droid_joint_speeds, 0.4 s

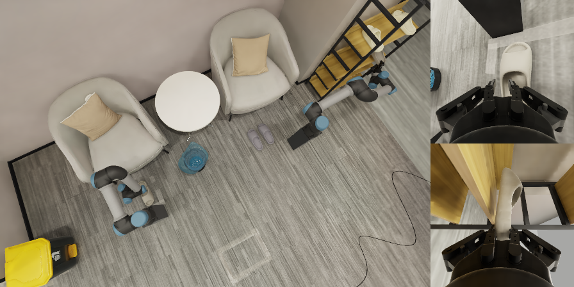R joints -271 -20 40 -20 -307 90, 273 -1815 -70, 60 -80 -1, 1 -1 100, 20. L joints -181 -13 127 -185 -113 -175, 271 882 -486, -31 -39 -87, -4 92 -40, 32. Camera -149 265 1869, 22 -11 -97, -46 -89 0

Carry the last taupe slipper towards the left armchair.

[0.00, 0.00, 0.00, 0.00, 0.00, 0.00, 1.00, 0.00, 0.00, 0.00, 0.00, 0.00, 0.00, 0.62]
